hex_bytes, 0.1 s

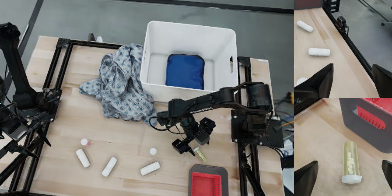R 227 815 100, 45 67 -59, -80 0 -60, 73. L -326 652 72, 64 51 -57, -59 -15 -80, 44. Camera 873, 1 93 36, 100 -2 0

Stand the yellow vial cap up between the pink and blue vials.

7EC80883C8067FD7FB5D1800800800800800800726
